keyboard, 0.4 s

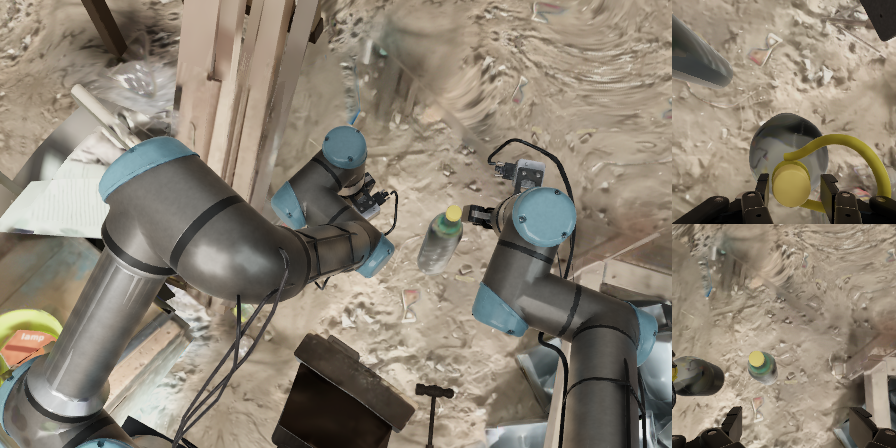R 283 1110 397, 7 95 30, 98 -1 -21, 87. L 17 1380 523, 0 100 0, -81 0 -58, 46. Camera 1675, 0 94 34, 100 0 0

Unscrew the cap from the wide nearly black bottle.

L> f5 e6 x1
